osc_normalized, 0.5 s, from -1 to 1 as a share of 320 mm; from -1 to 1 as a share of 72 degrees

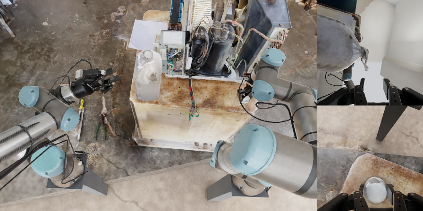R 362 -415 24, -1 0 -100, -35 94 0, 48. L 296 181 277, 20 -90 38, 2 40 92, 41. Camera -187 -7 998, 45 1 -89, 4 -100 1

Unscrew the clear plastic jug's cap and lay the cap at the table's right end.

[0.001, 0.002, 0.000, 0.000, 0.000, 0.002, -0.46, 0.000, 0.000, 0.000, 0.000, 0.000, 0.000, 0.08]
